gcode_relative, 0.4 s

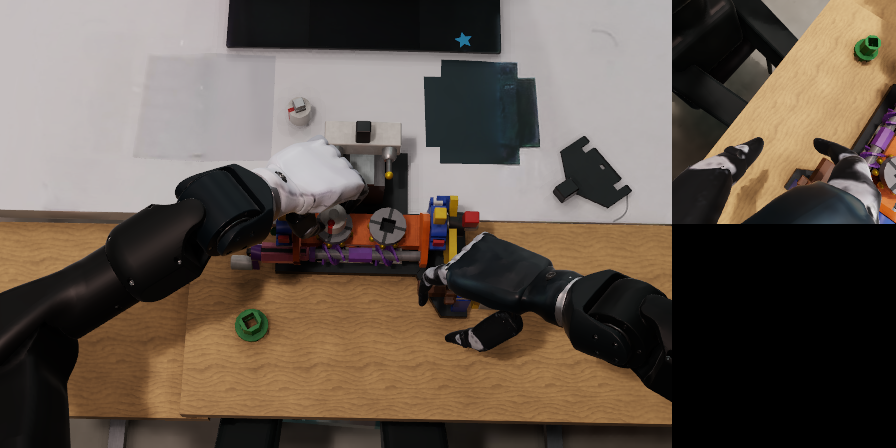R 382 -96 135, -34 42 -84, 76 65 2, 41, tips 11 89 163, 11 150 178, -5 100 117, -19 108 113, -38 117 111. L 497 29 111, -14 -9 -99, 65 -76 -2, 28, tips 10 101 158, 11 155 162, 26 112 111, 34 109 111, 57 108 108. Camera 119 -9 1117, 35 3 -94, 10 -100 0

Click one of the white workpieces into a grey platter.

T1 G91 G1 X0.0 Y0.0 Z0.0 A0.0 B0.0 C0.0 S47.3
T2 G91 G1 X-0.1 Y0.0 Z-2.8 A0.0 B0.0 C0.0 S12.2
